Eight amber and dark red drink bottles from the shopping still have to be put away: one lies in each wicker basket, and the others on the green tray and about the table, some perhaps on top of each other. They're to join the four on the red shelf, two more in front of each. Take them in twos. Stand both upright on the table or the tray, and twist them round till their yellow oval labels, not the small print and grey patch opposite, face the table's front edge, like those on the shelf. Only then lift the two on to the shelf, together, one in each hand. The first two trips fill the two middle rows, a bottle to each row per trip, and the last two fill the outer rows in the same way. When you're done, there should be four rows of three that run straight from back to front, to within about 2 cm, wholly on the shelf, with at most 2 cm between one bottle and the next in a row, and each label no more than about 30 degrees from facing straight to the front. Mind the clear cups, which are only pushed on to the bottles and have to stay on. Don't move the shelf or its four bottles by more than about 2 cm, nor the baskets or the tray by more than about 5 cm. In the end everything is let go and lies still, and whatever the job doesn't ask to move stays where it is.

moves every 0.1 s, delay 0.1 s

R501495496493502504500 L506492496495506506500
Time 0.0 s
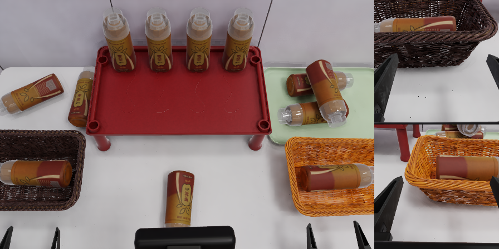C562 R578688289496505600600498504097 L414693288500510599600502500097

R503490491486504508500 L513482493490512512500
R505481487478508513500 L522474493484521517500
R506480484471511516500 L526476494477526520500
R508488496465513516500 L528487508472526519500
R508498509461512515500 L527497522471523517500
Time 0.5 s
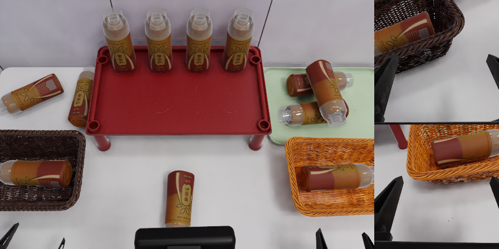C562 R580682283504536593598516490097 L422685284522535591592523469097

R509512527459511513483 L529509532470522517489
R509521540458509512483 L534513536470525519489
R511521542457514516490 L541511538474530522493
R515518541455521520500 L549510539477538525500
R516508539457532527500 L557511536482546528500
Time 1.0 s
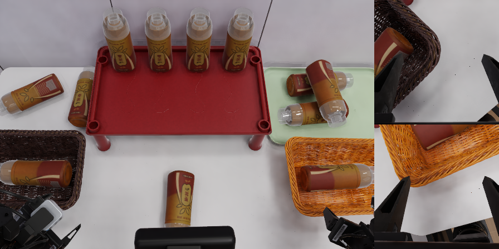C562 R583684293507578563590522463081 L434685296535571561566528430086

R517500539458541532500 L562514533485550529500
R518498548462547535500 L568518529489554529500
R520498557465551537500 L571520527492555529500
R523513564468548536500 L572523524496554527500
R525528568470544535500 L573525522499553524500
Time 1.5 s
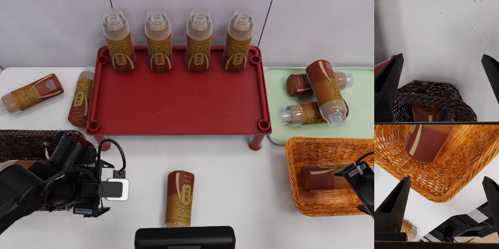C562 R587681307492597525548526416081 L458687309532592524486529405086

R524542552470534529500 L572527519502550521500
R522551534471525524500 L569528516505547518500
R515541517479514515500 L560530508507545520500
R507524506489504506500 L553532500510544523500
R500506501496501501500 L535527480512540527500
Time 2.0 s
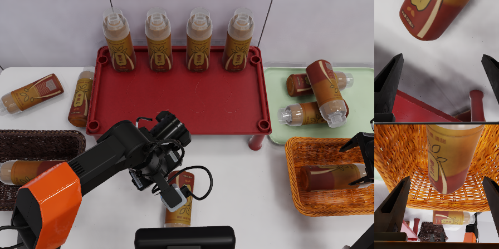C562 R594694323466594500506502400081 L486694318512598516413518454086

L521520464513536529500
L511506460511529522500
L510495466509522513500
L504493481505512506500
L502495492501505501500
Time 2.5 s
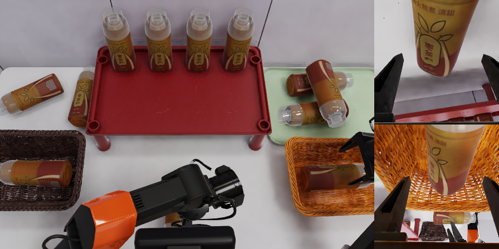C562 R594694323466594499505501400081 L495699306488593534401486502086

L501496499
L500497500
L500497500
L501497500
L501498500
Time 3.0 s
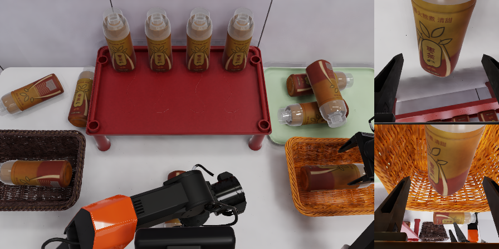C562 R594694323466594498505500400081 L495699304488593534401485505086

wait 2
R498511499 L499510503
R496523498499500501500 L498522507500500501500
R495532496 L495531510
R494535496 L495535512501500501500
R495528496500500501500 L495529510
